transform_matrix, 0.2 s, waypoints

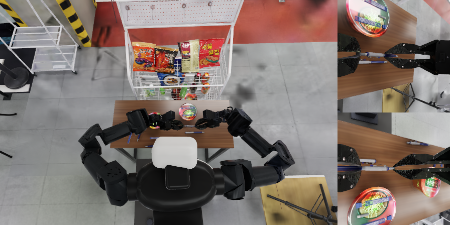R 355 -174 101, 2 61 -79, 100 -3 0, 8. L 357 -75 109, 0 -75 -66, -100 -1 0, 5. Camera -11 23 1354, 35 -1 -94, -6 -100 -1
right matrix: 0.027 0.999 0.017 0.355 0.791 -0.032 0.611 -0.174 0.612 -0.003 -0.791 0.101; gripper: 0.008
left matrix: 0.005 -1.000 0.003 0.357 -0.657 -0.006 -0.754 -0.075 0.754 0.002 -0.657 0.109; gripper: 0.005

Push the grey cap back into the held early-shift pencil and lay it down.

right matrix: 0.028 0.999 0.018 0.355 0.789 -0.033 0.614 -0.174 0.614 -0.003 -0.789 0.102; gripper: 0.000
left matrix: -0.004 -1.000 -0.004 0.359 -0.783 0.006 -0.622 -0.077 0.622 0.001 -0.783 0.115; gripper: 0.000
